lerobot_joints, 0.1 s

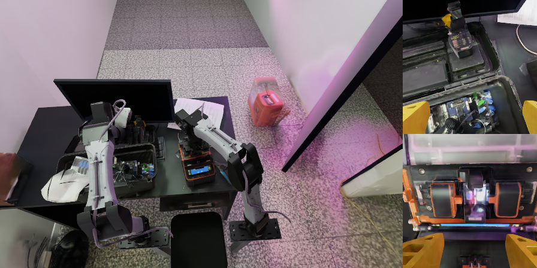R joints 36 114 104 -79 1 26, 312 -2 132, 3 1 -100, 18 -98 0, 52. L joints 10 80 88 -65 11 15, 338 262 270, 56 -8 -83, -14 -99 0, 79. Camera -151 -8 973, 56 -2 -83, -6 -100 -1
{"right_j1.pos": 36.5, "right_j2.pos": 114.5, "right_j3.pos": 104.2, "right_j4.pos": -78.6, "right_j5.pos": 0.9, "right_j6.pos": 26.2, "right_grip.pos": 55, "left_j1.pos": 10.3, "left_j2.pos": 80.3, "left_j3.pos": 88.4, "left_j4.pos": -65.5, "left_j5.pos": 10.9, "left_j6.pos": 15.3, "left_grip.pos": 84}

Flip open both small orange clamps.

{"right_j1.pos": 36.3, "right_j2.pos": 115.2, "right_j3.pos": 100.5, "right_j4.pos": -75.1, "right_j5.pos": 0.8, "right_j6.pos": 26.1, "right_grip.pos": 55, "left_j1.pos": 10.3, "left_j2.pos": 80.3, "left_j3.pos": 88.4, "left_j4.pos": -65.5, "left_j5.pos": 10.9, "left_j6.pos": 15.3, "left_grip.pos": 85}
